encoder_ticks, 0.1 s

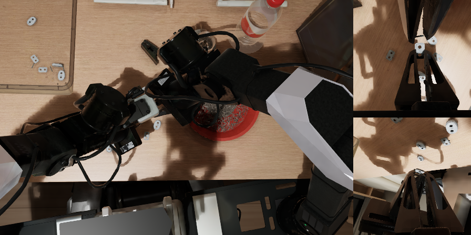R joints 37 113 -64 21 30 89, 248 -46 91, -14 58 -80, -79 -56 -26, 11. L joints -52 114 -50 -15 -3 19, 236 -18 82, 21 -56 -80, -94 -34 0, 8. Camera 149 -19 850, 10 -9 -99, -14 -99 8
2464,3332,1316,2283,2387,3065,11,1451,3347,1477,1878,2014,2267,8

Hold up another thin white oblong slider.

2461,3332,1359,2222,2413,3160,7,1451,3347,1477,1878,2014,2267,3
